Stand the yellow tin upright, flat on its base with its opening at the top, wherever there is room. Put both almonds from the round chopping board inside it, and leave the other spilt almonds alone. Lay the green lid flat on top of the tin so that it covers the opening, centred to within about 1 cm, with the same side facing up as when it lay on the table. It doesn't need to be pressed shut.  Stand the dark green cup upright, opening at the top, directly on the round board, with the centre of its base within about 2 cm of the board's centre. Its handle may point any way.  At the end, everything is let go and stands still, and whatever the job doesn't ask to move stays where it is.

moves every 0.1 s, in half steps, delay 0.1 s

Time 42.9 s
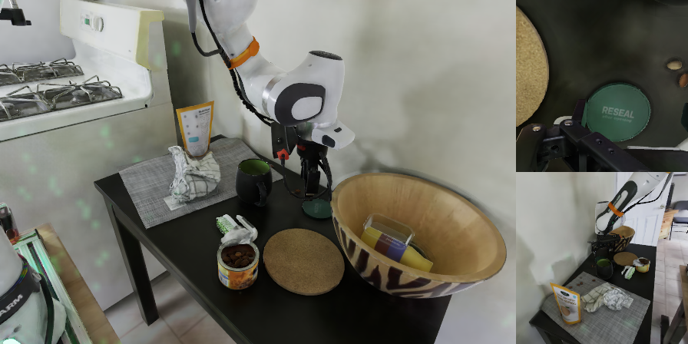C533 R538612402502600506503494600089e454480345

R521526498484508504500
R516524496486508503500
R513524490486506503500
R508522488488504503500
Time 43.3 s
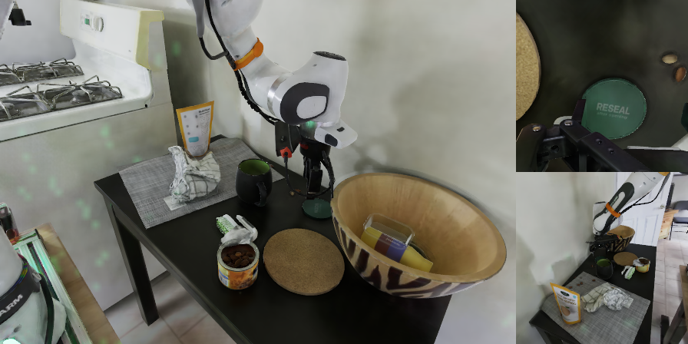C533 R539613404502600505505495600089e455482346

R507520484488504503500
R504520483488504503500
R504518483488504503500
R506518487489504500500
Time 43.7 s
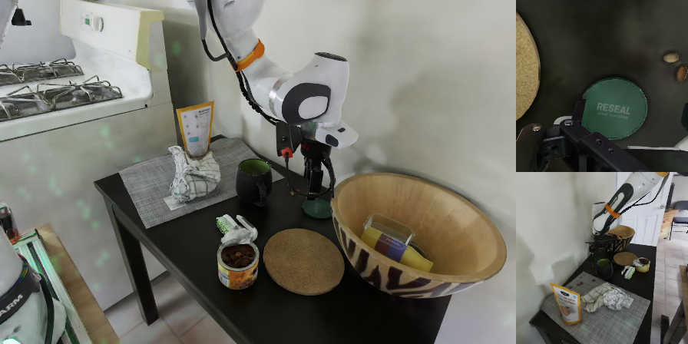C533 R540613403501600504506496600089e456483347

R504512494492502501500
R501508497
R500502500
hold
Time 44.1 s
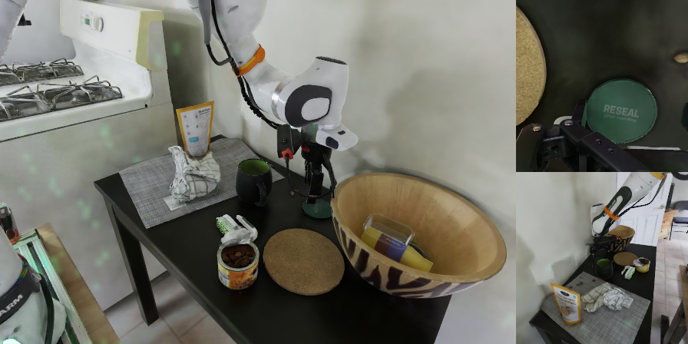C533 R540616402500600499507501600089e456485349

R501496497
R499496498
hold
R497498499
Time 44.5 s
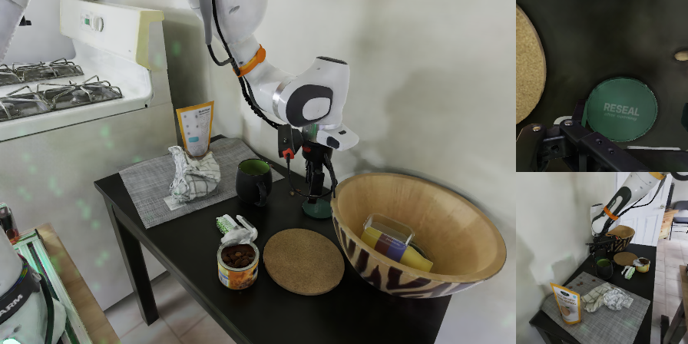C533 R541616402500600499507501600089e457486349

R497498499
R497498499
R497498499
hold
R497498499
R497498499
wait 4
R498520501502504499500
R500542500502510499500
R501560502502514499500
R504572505502518499500
R508568510503516497500
R511560513505512496500
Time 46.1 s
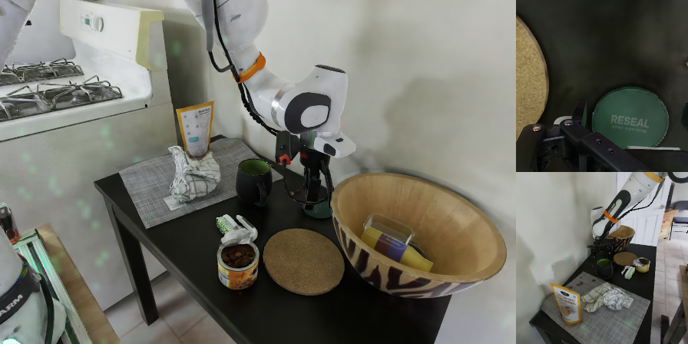C533 R539622400499600497512503599089e458488350

R514544518505508496500
R514534520507506495500
R519524521507506495500
R523520521507506495500
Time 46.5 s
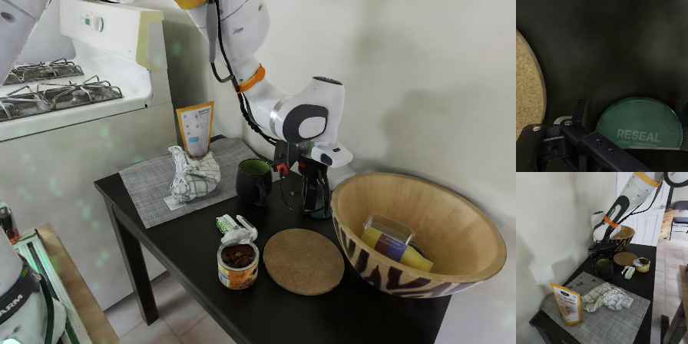C533 R539626399499600497513503599089e459490351

R531518520507506497500
R541518516507506497500
R536518516506504498500
R536520514506504498500
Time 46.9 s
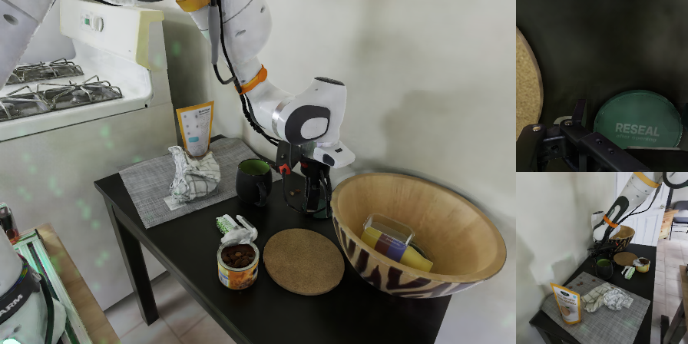C533 R542626399500600497514503599089e460491351

R531520514506502498500
R529518514
R527518513
R529518512
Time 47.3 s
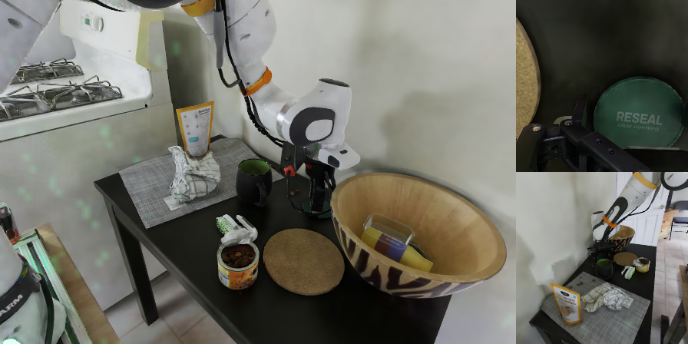C533 R544626399501600498515502599089e461492351

R528518511
R528518511
R521518511
R516516513
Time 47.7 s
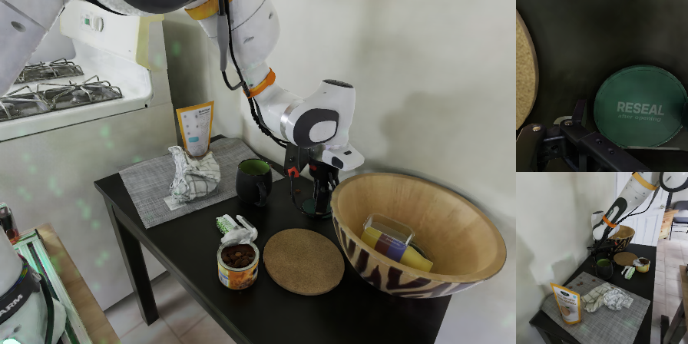C533 R547627399502600498516502599089e462493351

R510516515
R508516514
R508514514
R508514514
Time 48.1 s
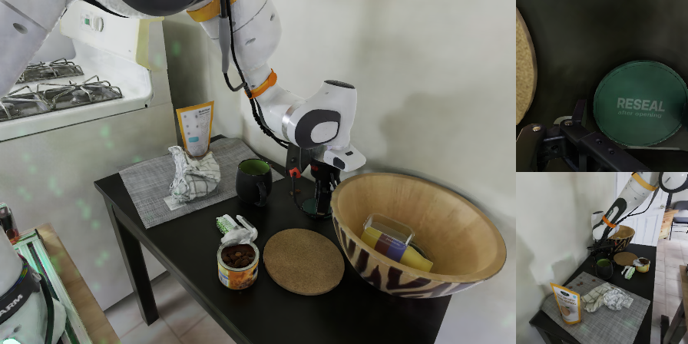C533 R548627399502600498516502599089e463494351

R505514513
R504512509
R501512504
R500510500
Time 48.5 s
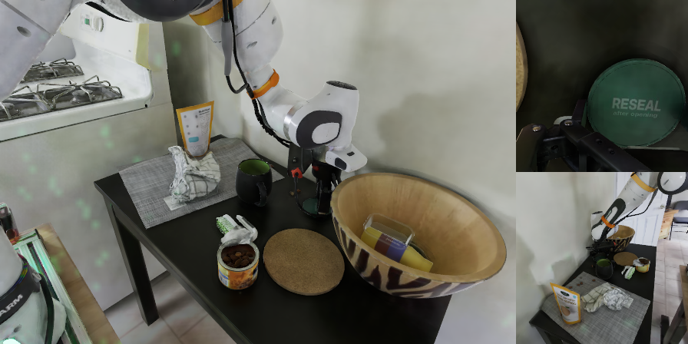C533 R549628400502600500515500599089e463495351

R497510499
R497508499
hold
R500500500
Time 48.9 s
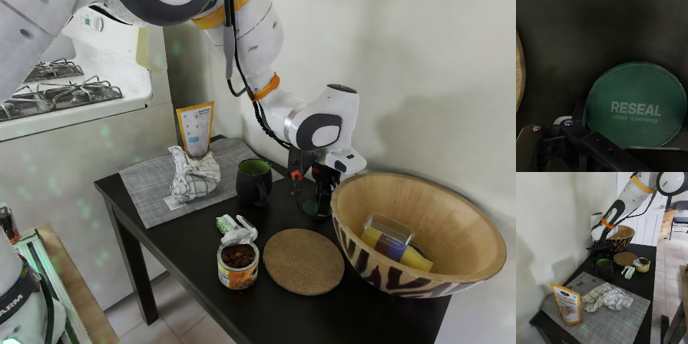C533 R549629400501600499515501599089e464496352

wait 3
R500498500500500500491
R500496500500500500491
R499498498500500500460
R499498496500500500460
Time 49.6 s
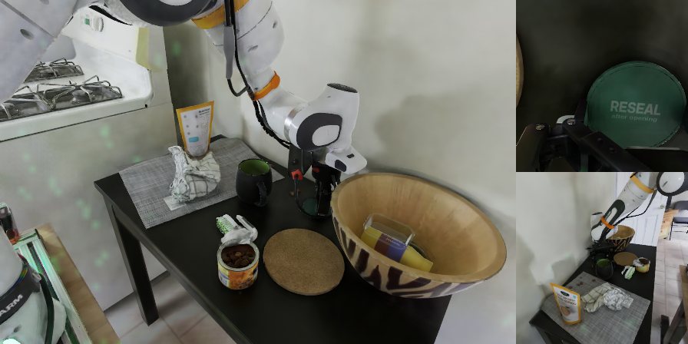C533 R549629401501600500515500599086e464496352

R499498496500500500460
R499498496500500500460
R499498496
R499498496
R499498496
R499498496
R499498496
R493480492
R486462491
R457434478500496500490
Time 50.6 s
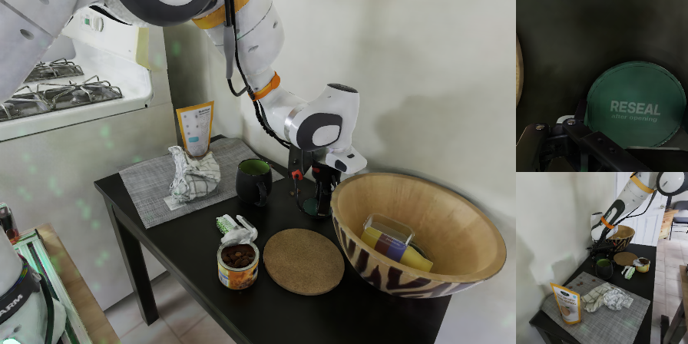C533 R549629400501600500515500599086e463495351

R429406468
R394388454498492501490
R369380444497490499490
R389406451497492499490
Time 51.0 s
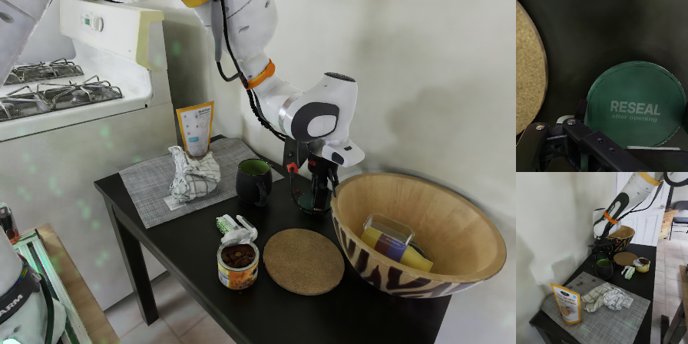C533 R541619397499600500513500599086e458486347

R396422448499492496490
R408436446498492494490
R413442442497492493490
R430450452499494492490
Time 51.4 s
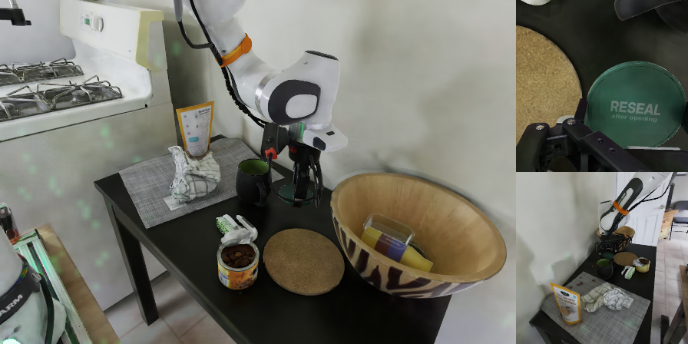C533 R527610391497600499510501600086e449474341

R432452447501494491490
R432452441501494491490
R428454432501494491490
R439458444501494491490
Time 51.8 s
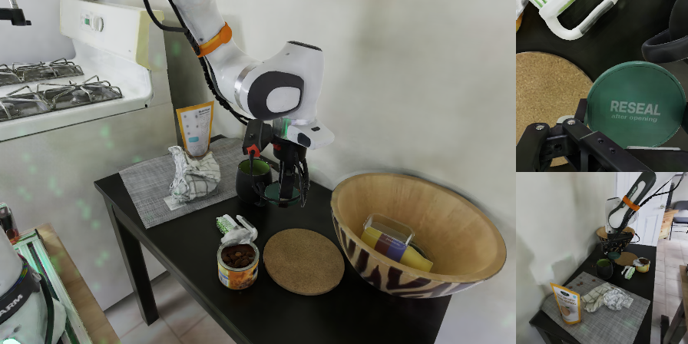C533 R518606385497600499508501600086e442467335

R441462437501494491490
R443466430501492491490
R441470420501492491490
R452474433501494491490
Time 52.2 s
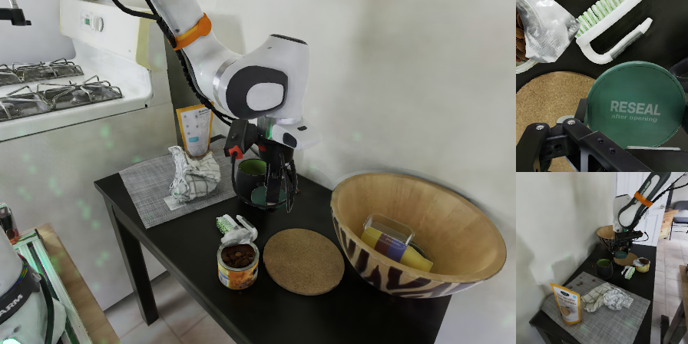C533 R510603376497600498505502600086e435462328

R455478429503494492490
R457484424503494492490
R457490412503492492490
R466490425503494492490
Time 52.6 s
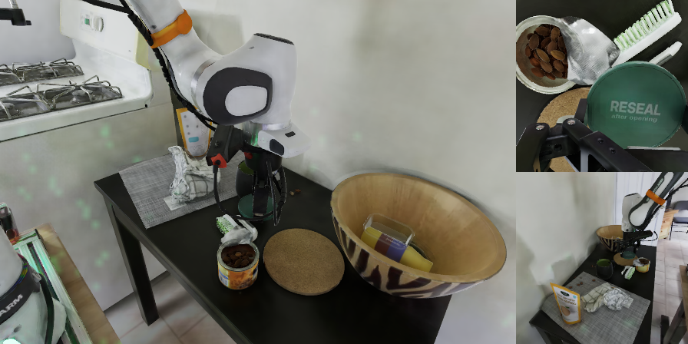C533 R504603367497600498503502600086e431459322

R467498427503494492490
R468506429503492490490
R470512430503492490490
R473512437503494492490
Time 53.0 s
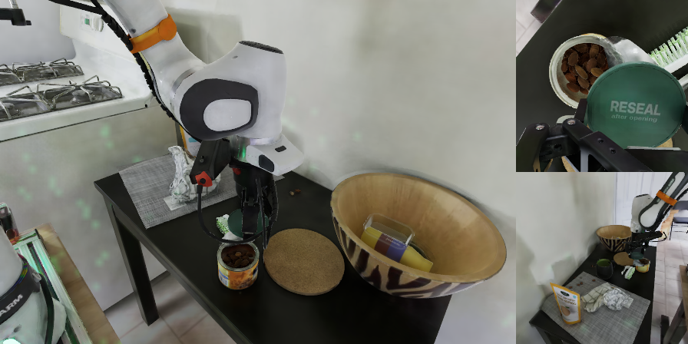C533 R498605355497600498501502600086e427458317

R479514452503494492490
R487516466503496492490
R491516476503496492490
R495516483502496493490
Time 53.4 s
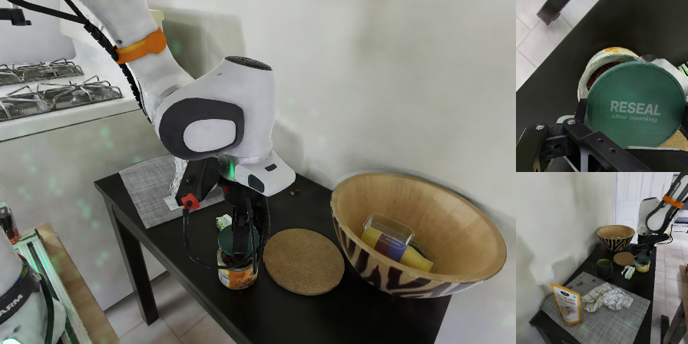C533 R495609348498600499499501600086e427457315

R499514486502496493490
R502512489502498493490
R505514491502498493490
R508516493502498493490
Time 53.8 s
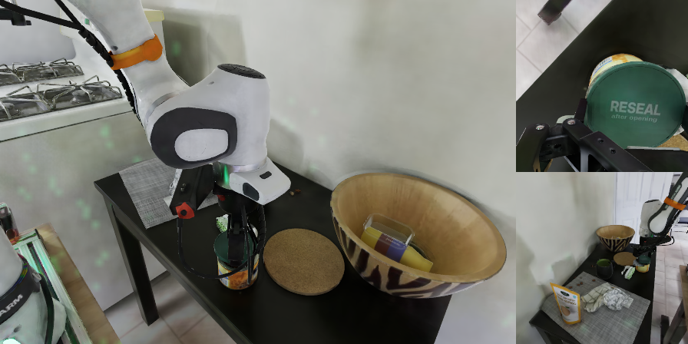C533 R494611347498600499498501600086e427457316

R509518494502498493490
R509516494502498495490
R507512497
R508506499
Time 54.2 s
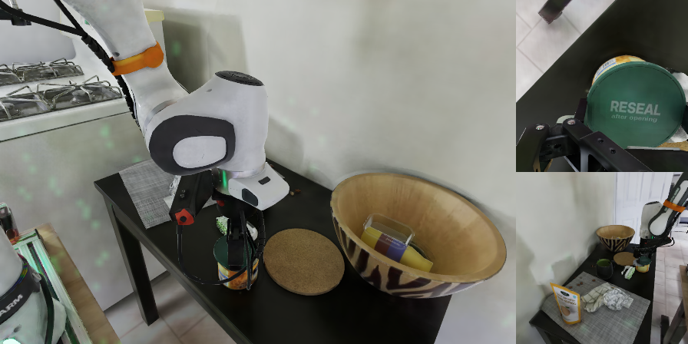C533 R494613346498600499497501600086e429458317

R509502501502500495490
R509500501502502495490
R510498503502502495490
R507500502
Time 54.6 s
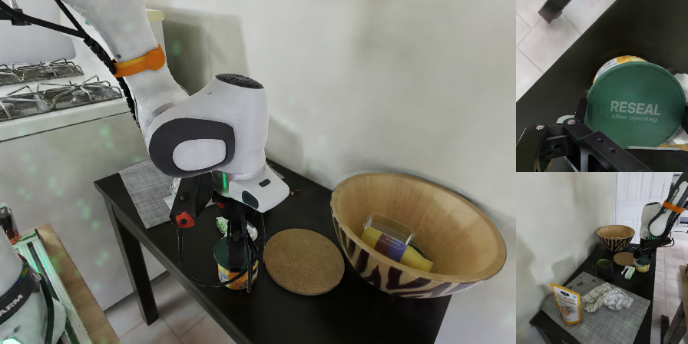C533 R494613346499600499497501600086e429458317

hold
hold
hold
R497500503
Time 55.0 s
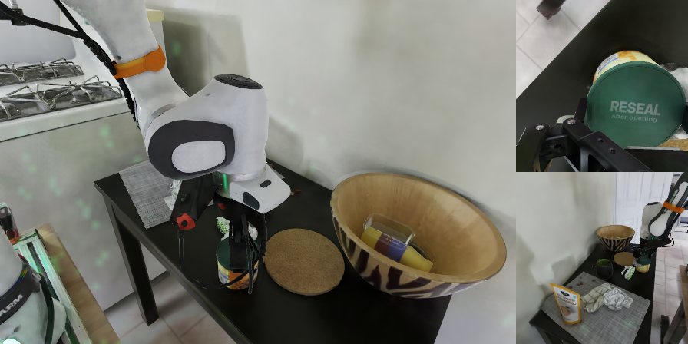C533 R495613346500600499498501600086e430458317

hold
hold
hold
hold
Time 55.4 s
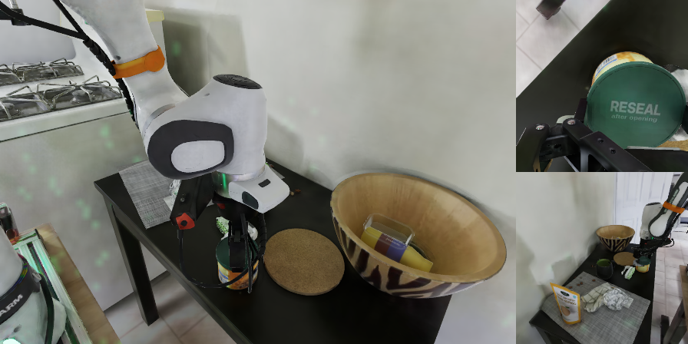C533 R495613346500600499497501600086e430458318

hold
R500500500500500500514
hold
hold
hold
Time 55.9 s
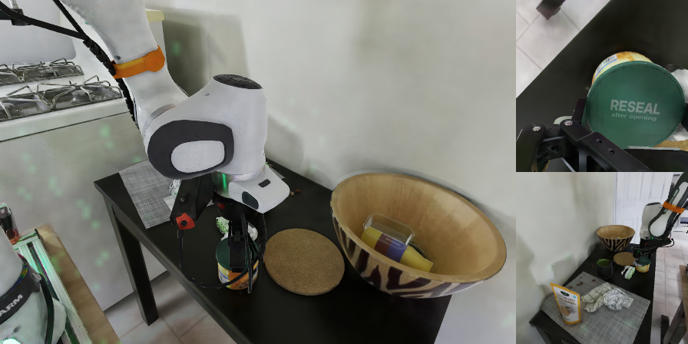C533 R495613346500600499497501600089e429458317

R500482506
R501466513
R502442542504492500500
R501420568505486502500
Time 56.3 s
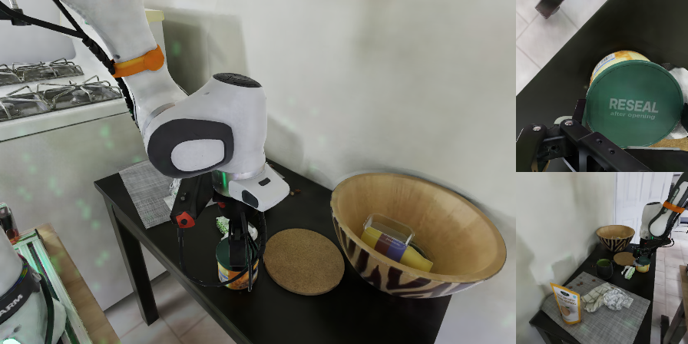C533 R495612348501600500497500600089e428458317

R502418587506482504500
R500424594506482504500
R499436595507482506500
R498456565504484505500
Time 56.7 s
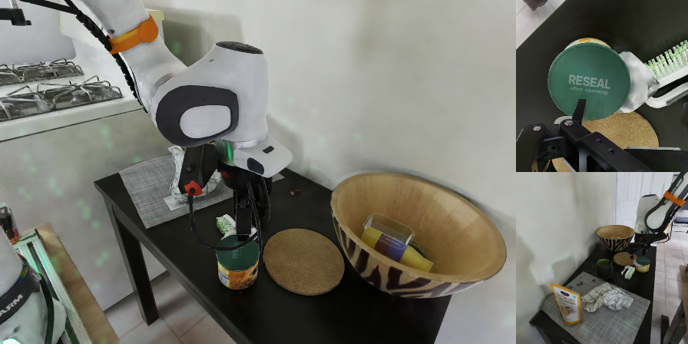C533 R496602361502600505490496599089e423456315

R500464565503484507460
R502468570503482507460
R503466585505480507460
R503474568502484506460
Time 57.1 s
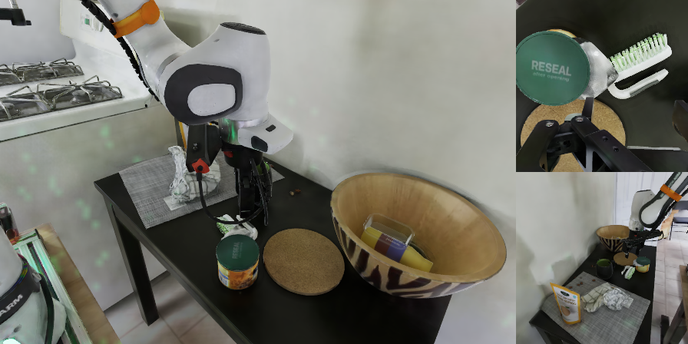C533 R496597371500600508484492598067e422456316

R502480572502482506468
R504484576500482506477
R505484590503480507487
R506488571500484506500
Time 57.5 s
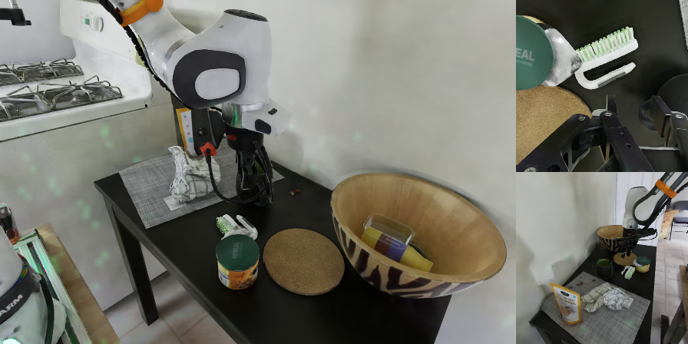C533 R496594382500599511478489597034e423457318

R506490577501482508500
R507492579501482508500
R509490593503480507500
R508492574502484506500
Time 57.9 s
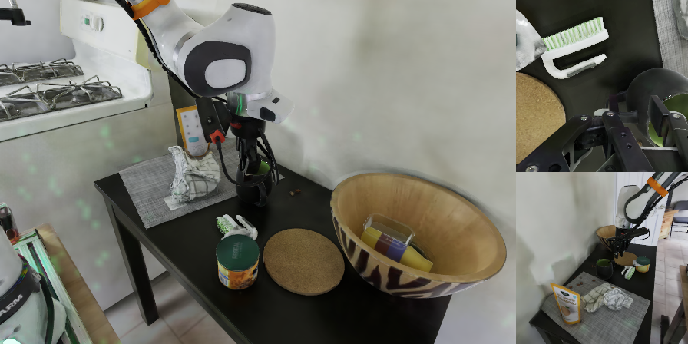C533 R497592392498599513473487595035e425458322

R506494577502482506500
R505494578503482507500
R506494581503482507500
R506494575503482507500
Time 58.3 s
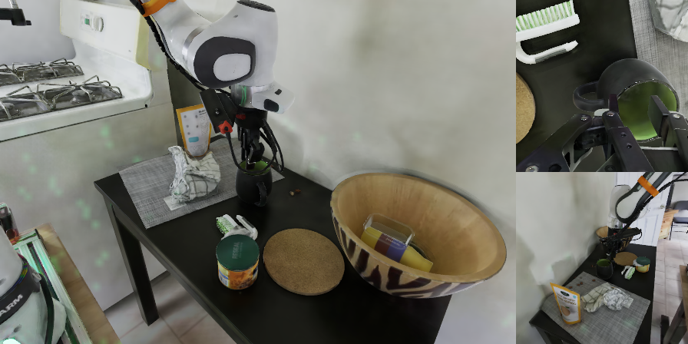C533 R497591403497599515467485593035e428460327

R505496567500484506500
R505498556500486506500
R504498548500488506500
R503496540500488506500
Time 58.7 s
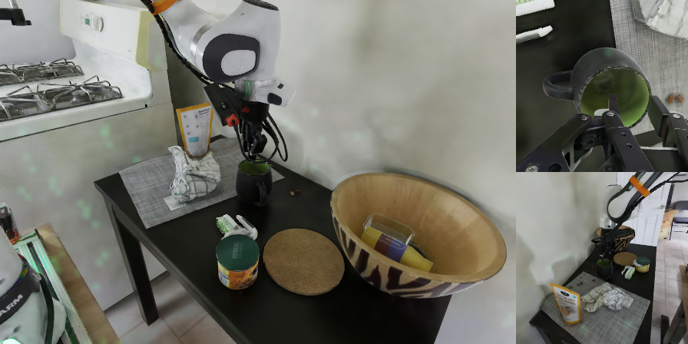C533 R498591413495598517462483591035e430462332

R502496532500490506500
R500496528500490506500
R499496526500490504500
R498496527500490504500
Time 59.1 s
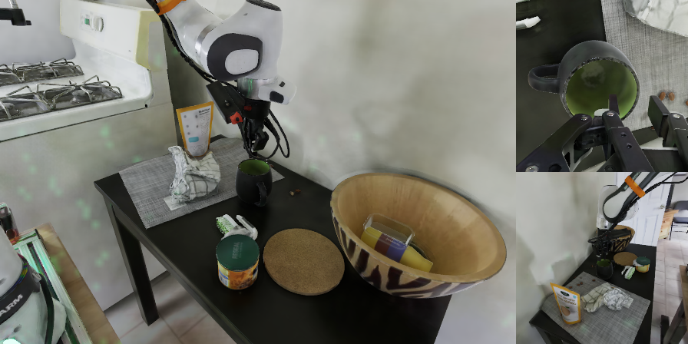C533 R499591416495598518460482590035e432463334

R498496527500490504500
R497496520498492507500
R499496513498494507500
R499496509498494505500
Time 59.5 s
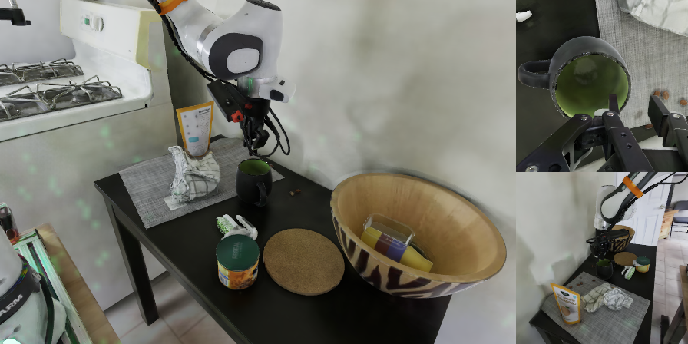C533 R499591419494598518459481589035e432464335

R498496507500494504500
R498496505500494504500
R497494503500494504500
R499496503500494504500
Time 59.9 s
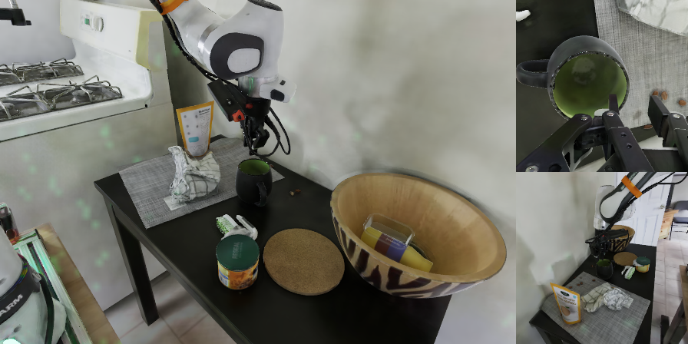C533 R498591419493598518458481589035e433464336

R501496502
hold
hold
hold
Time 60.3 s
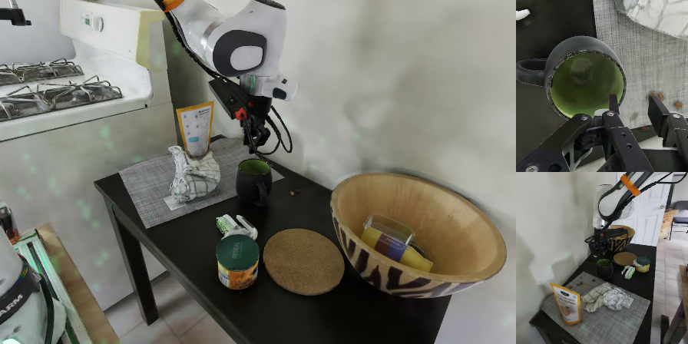C533 R499590420491598517457481588035e433464336

hold
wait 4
R499524503
R496542506
R497554508
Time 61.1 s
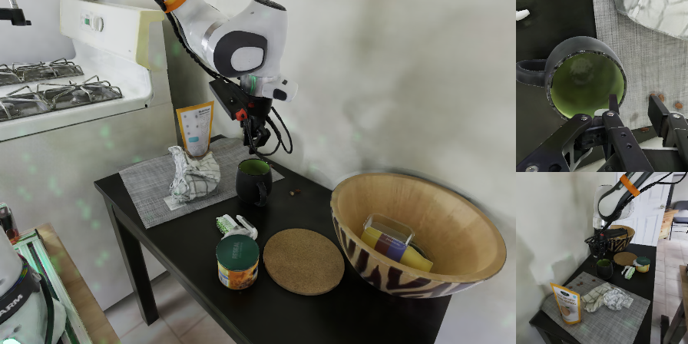C533 R498592420490598517457480588035e434465337

R499556509
R504550511
R506542510
R508532510
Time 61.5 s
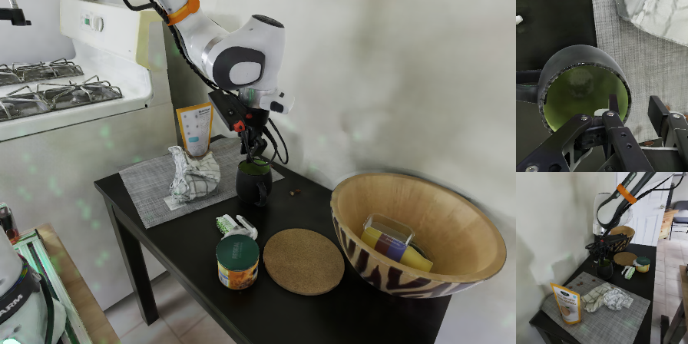C533 R496599420489598516457481588035e436467340

R508526510502502495500
R510518509502502495500
R510516509502502495500
R509518512502502495500
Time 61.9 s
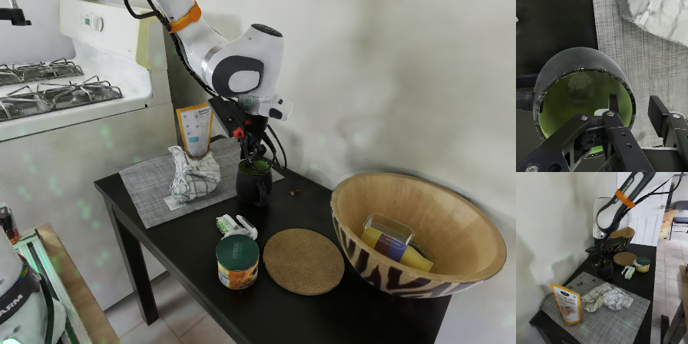C533 R496602420489598516457481588035e437468341

R509520512502502495500
R508518510502502495500
R508514510502502495500
R509508507504502494500
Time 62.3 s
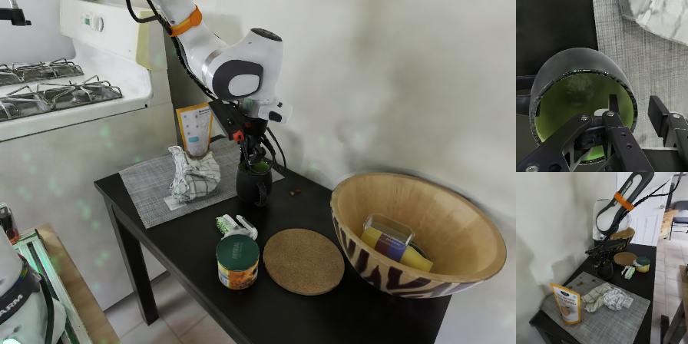C533 R496604421489598516457481588035e438469342

R509504507504502494500
R509502507504500494500
R509502505
R506504504
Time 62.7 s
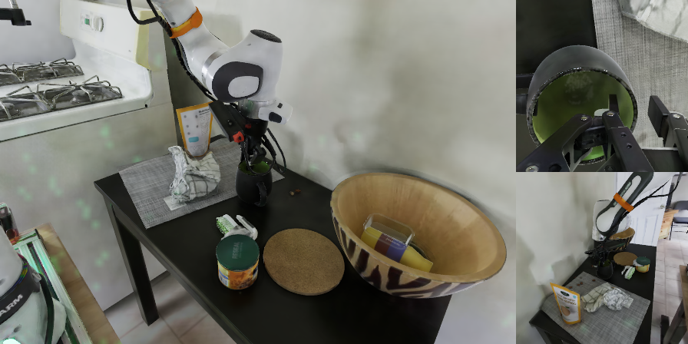C533 R497604422490598517457481588035e438469343

R503504501
hold
R499502496
R497500497
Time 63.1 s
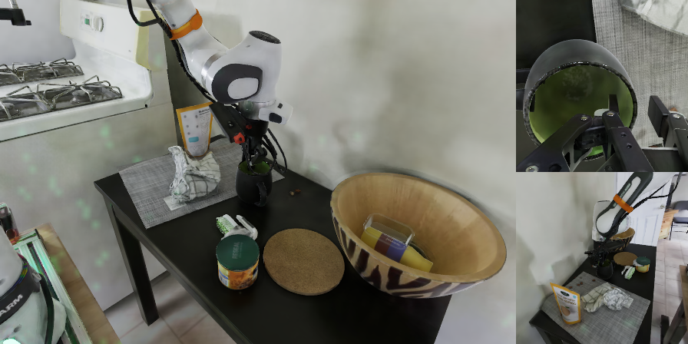C533 R498605422492598517457481588035e438470343

R497498497
R497498497
R497498497
R499498496
R499496498
R499496498
R497496499
R497496499
R497496499
R499496498
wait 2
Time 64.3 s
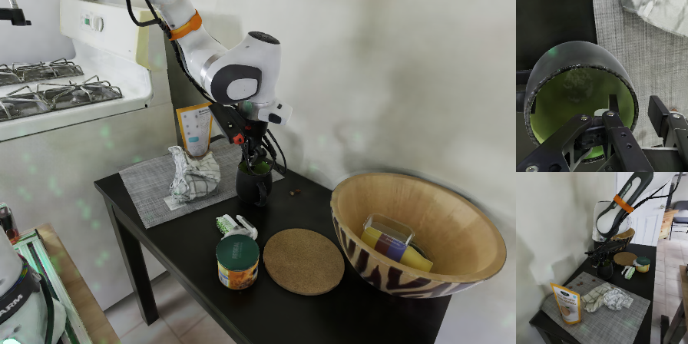C533 R497605422492598517457481588035e438470343

hold
hold
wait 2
R500500500498500501465
R500500500498500501465
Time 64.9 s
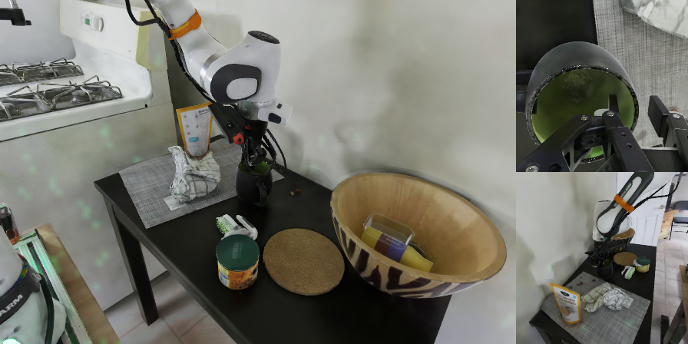C533 R497605422492598517457481588032e438469343

R500500500498500501469
R500500500498500501478
R500500500498500501488
R500502500498500501495
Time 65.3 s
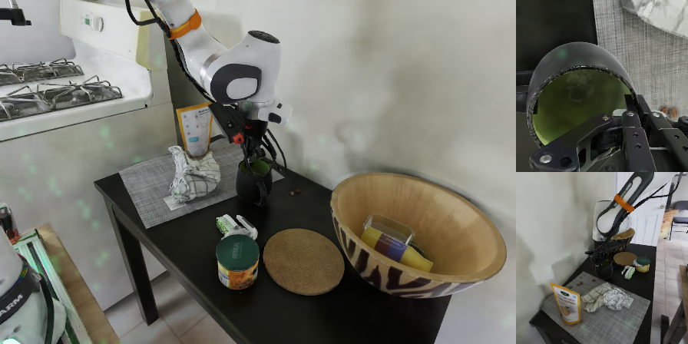C533 R497605422492598518457481588006e438469342

R502486495498500501495
R507470491498500501495
R524460467498496501495
R541450445
R548448436500492500495
R554456423499492498495
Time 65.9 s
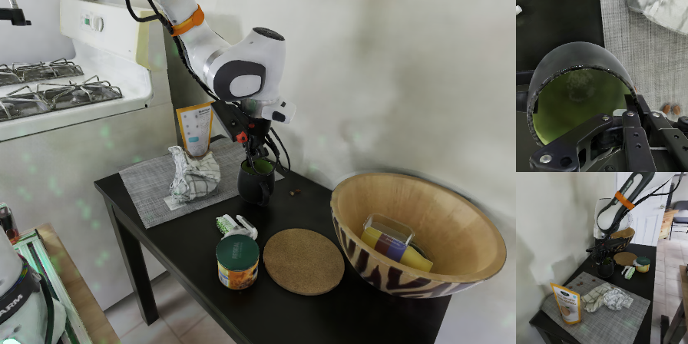C533 R501602417491598517456480588006e438468340

R553468417499490498495
R552476413497490499495
R535482437498492501495
R532482434498492501495
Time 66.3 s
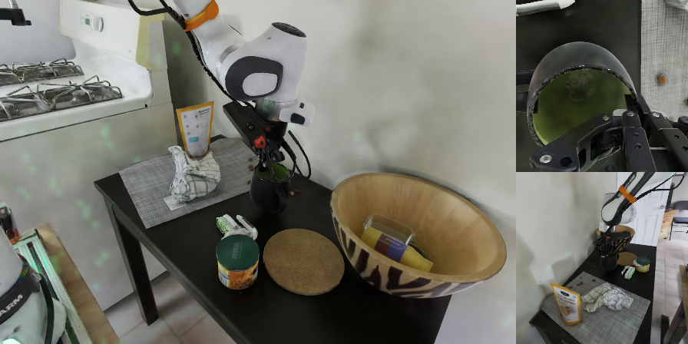C533 R509600406491598517453481586006e439466336

R531482430500490500495
R534482418500490500495
R528480433500492500495
R523480427500492500495
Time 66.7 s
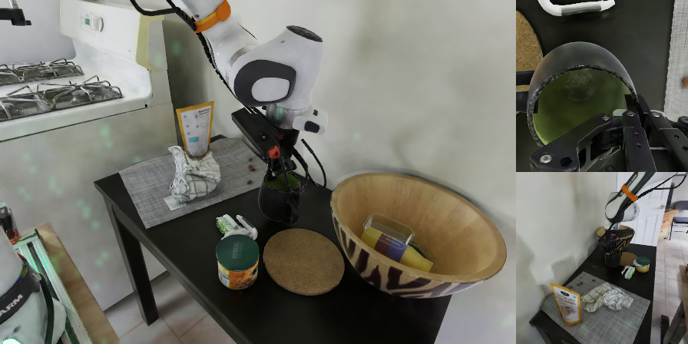C533 R513600397490598516450481585006e440466333

R518480424502492499495
R516480414502490499495
R512480431502492499495
R510480427502492499495
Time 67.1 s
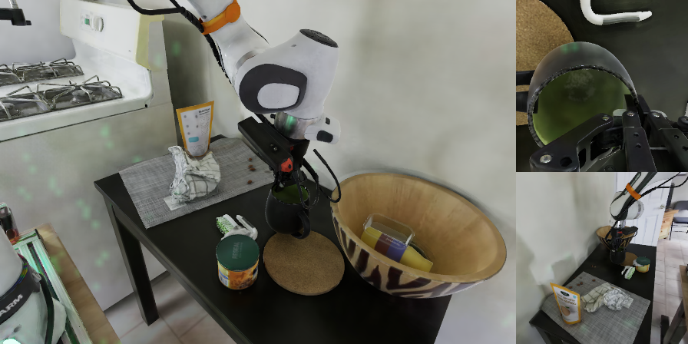C533 R517600384489598515447481583006e441465329

R510482432502492499495
R510484432502492499495
R509486436502494499495
R510490449
